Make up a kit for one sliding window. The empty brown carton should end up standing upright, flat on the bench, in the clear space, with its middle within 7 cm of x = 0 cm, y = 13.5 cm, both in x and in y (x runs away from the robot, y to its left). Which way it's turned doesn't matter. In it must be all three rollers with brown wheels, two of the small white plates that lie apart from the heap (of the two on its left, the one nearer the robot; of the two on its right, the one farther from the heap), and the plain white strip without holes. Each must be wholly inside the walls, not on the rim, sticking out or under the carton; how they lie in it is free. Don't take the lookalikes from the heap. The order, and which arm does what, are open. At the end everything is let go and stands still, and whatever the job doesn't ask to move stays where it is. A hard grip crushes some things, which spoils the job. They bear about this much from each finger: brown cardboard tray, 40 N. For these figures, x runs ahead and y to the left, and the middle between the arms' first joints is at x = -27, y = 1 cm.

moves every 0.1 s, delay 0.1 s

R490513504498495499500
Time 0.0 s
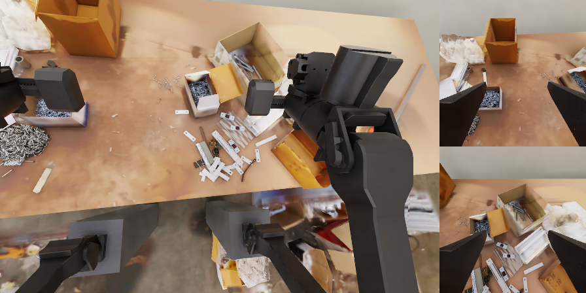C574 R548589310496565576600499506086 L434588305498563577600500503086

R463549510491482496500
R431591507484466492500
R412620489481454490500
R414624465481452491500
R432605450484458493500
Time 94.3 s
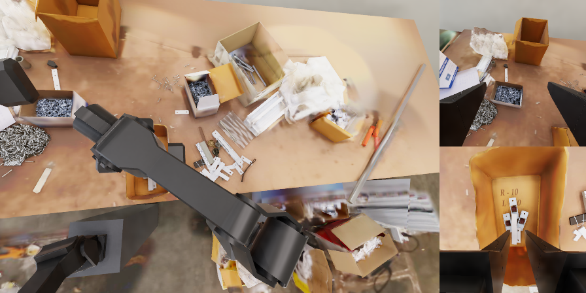C574 R474633273490599508599509508020 L414588302481563575597500525086

R531464502507500510530
R522481501504500505517
R507494499
R499500499
hold
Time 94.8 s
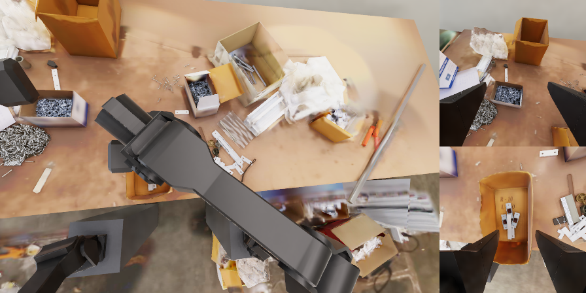C574 R482621274480597515598519509051 L414588302481563575597500525086

hold
hold
hold
hold
hold
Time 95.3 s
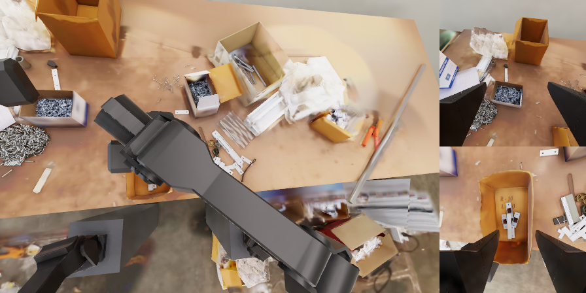C574 R482621274480597515598519509050 L414588302481563575597500525086

hold
hold
hold
hold
hold
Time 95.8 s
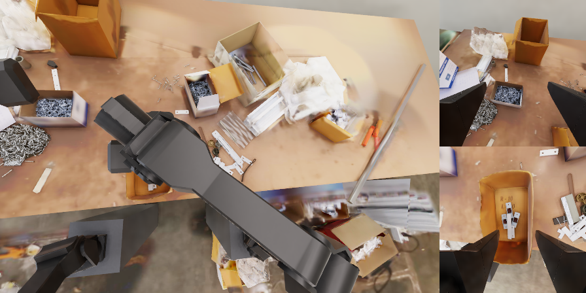C574 R482621274480597515598519509050 L414588302481563575597500525086

hold
hold
hold
hold
hold
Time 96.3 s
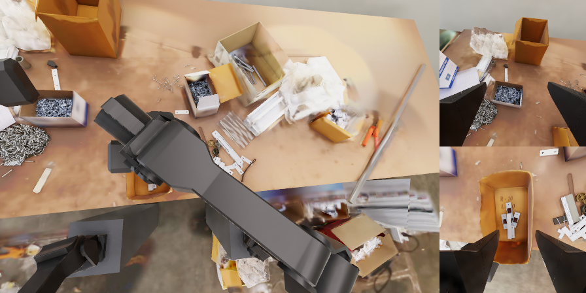C574 R482621274480597515598519509050 L414588302481563575597500525086

done
